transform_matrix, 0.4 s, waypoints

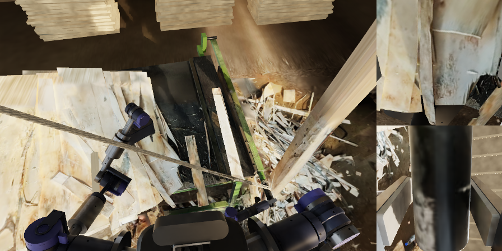R 231 -475 845, 33 -91 -24, -5 -27 96, 43. L 545 215 1072, 0 0 -100, 49 -87 0, 90. Camera -105 6 2148, 57 -4 -82, -9 -100 -2
right matrix: 0.944 -0.050 0.326 0.231 0.301 -0.273 -0.914 -0.475 0.135 0.961 -0.243 0.845; gripper: 0.043
left matrix: 0.874 0.486 0.002 0.545 0.486 -0.874 0.001 0.215 0.002 0.000 -1.000 1.072; gripper: 0.090

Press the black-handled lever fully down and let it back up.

right matrix: 0.963 -0.065 0.262 0.232 0.232 -0.299 -0.926 -0.476 0.139 0.952 -0.273 0.827; gripper: 0.042
left matrix: 0.874 0.486 0.002 0.546 0.486 -0.874 0.001 0.215 0.003 0.000 -1.000 1.072
